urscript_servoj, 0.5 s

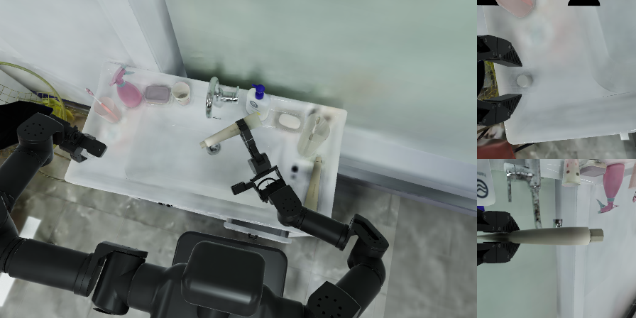R joints -46 -41 86 -111 36 34 -27, 516 52 213, 75 60 27, -21 -18 96, 12. L joints 3 104 -20 -89 -4 -11 -61, 351 611 56, 5 21 -98, -97 25 0, 50. Camera 149 -21 1158, 25 6 -97, 21 -98 0
servoj([-0.8024, -0.7072, 1.4940, -1.9341, 0.6282, 0.5934, -0.4735]) # right
rq_move(226) # right
servoj([0.0565, 1.8133, -0.3430, -1.5485, -0.0715, -0.1992, -1.0592]) # left
rq_move(137) # left

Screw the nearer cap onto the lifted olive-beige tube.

servoj([-0.7998, -0.7089, 1.4904, -1.9333, 0.6331, 0.5932, -0.4743]) # right
rq_move(255) # right
servoj([0.1759, 1.6853, -0.1846, -1.4815, -0.1858, -0.2194, -1.0923]) # left
